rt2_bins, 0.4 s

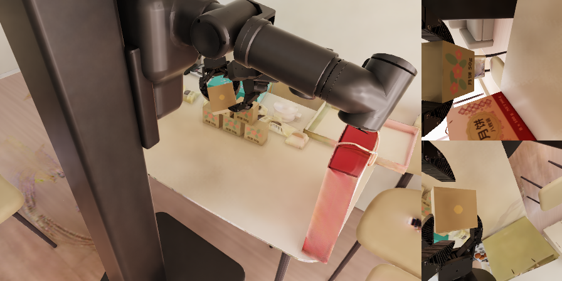R 238 -74 334, 5 74 -67, 50 56 66, 99. L 258 -40 299, -60 -66 -46, 63 -74 23, 86. Camera -519 -587 905, 61 47 -65, 61 -79 0

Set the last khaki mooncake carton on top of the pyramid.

0 132 125 128 127 142 108 17 139 132 127 151 141 181 53
